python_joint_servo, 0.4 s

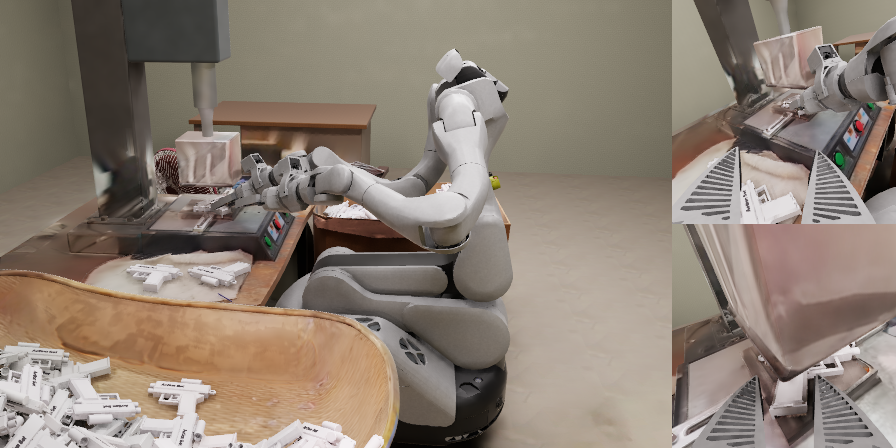R joints -60 18 -12 -105 14 -46 -52, 690 -177 125, 80 -35 -49, -46 -88 -12, 63. L joints 86 67 -4 -141 -48 32 -6, 518 79 215, 70 -61 -38, -71 -65 -27, 86. Camera 68 1716 777, 13 -93 -34, -99 -14 0
right.servo_j([-1.040, 0.310, -0.204, -1.836, 0.250, -0.798, -0.907])
right.gripper.move(0.063)
left.servo_j([1.494, 1.161, -0.069, -2.469, -0.839, 0.556, -0.102])
left.gripper.move(0.086)

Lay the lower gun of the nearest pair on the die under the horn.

right.servo_j([-1.126, 0.288, -0.263, -2.049, 0.254, -0.958, -0.916])
left.gripper.move(0.088)
